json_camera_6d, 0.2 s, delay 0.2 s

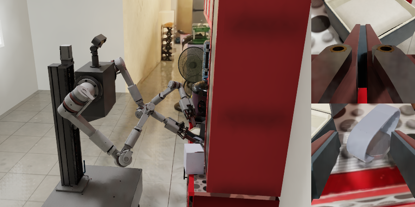R 227 207 1917, 85 52 1, -22 38 -90, 46. L 245 133 2045, 25 80 -54, -95 11 -29, 0. Base. Head 0 35. Camera 884, 0 -94 -34
{"right": {"position": [0.227, 0.207, 1.917], "rotation": [0.476, -0.761, -0.440, -0.221, 0.381, -0.898], "gripper": 0.046}, "left": {"position": [0.245, 0.133, 2.045], "rotation": [0.173, -0.586, -0.792, -0.952, 0.106, -0.286], "gripper": 0.000}, "base": [0.000, 0.000, 0.000], "head": [0.000, 0.619]}

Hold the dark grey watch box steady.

{"right": {"position": [0.232, 0.214, 1.915], "rotation": [0.476, -0.761, -0.441, -0.221, 0.382, -0.897], "gripper": 0.046}, "left": {"position": [0.244, 0.136, 2.046], "rotation": [0.173, -0.585, -0.792, -0.952, 0.106, -0.286], "gripper": 0.000}, "base": [0.000, 0.000, 0.000], "head": [0.000, 0.617]}
